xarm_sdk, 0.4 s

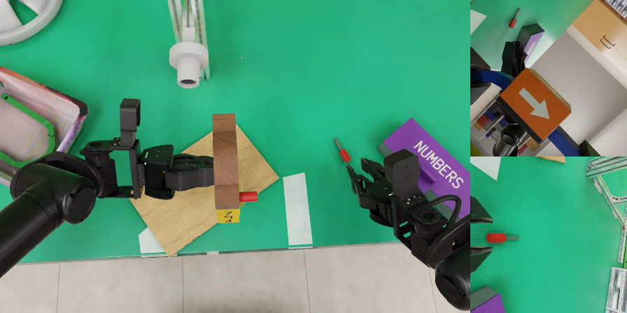R 491 -256 52, 74 29 -61, 37 -93 0, 27. L 465 15 161, -1 -100 -2, -71 0 70, 12. Camera 207 4 978, 33 -1 -94, -4 -100 0
right.set_servo_cartesian([491.1, -256.3, 52.0, 179.9, -52.7, 21.9])
right.set_gripper_position(215)
left.set_servo_cartesian([465.3, 14.5, 161.0, 91.3, -45.2, -1.7])
left.set_gripper_position(95)

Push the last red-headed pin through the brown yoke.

right.set_servo_cartesian([494.6, -256.2, 48.5, 179.8, -52.8, 21.1])
right.set_gripper_position(222)
left.set_servo_cartesian([465.5, 14.5, 160.9, 91.3, -45.2, -1.7])
left.set_gripper_position(0)
